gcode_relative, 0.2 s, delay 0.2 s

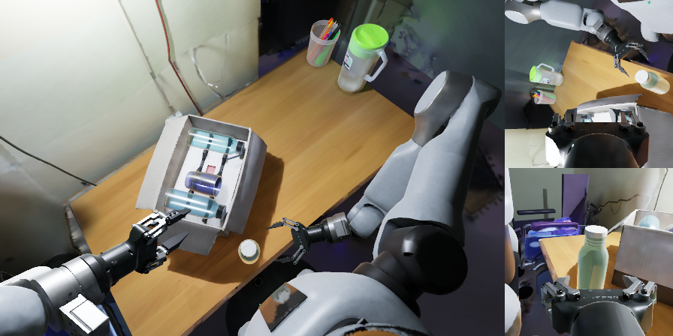R 188 -89 130, 45 81 -37, 89 -45 9, 92. L 311 50 434, 8 -77 -64, -39 56 -73, 57. Camera 147 11 963, 30 -25 -92, -63 -77 0

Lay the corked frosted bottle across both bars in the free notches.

T1 G91 G1 X-1.2 Y0.2 Z-0.2 A-0.2 B0.8 C-0.4 S91.7
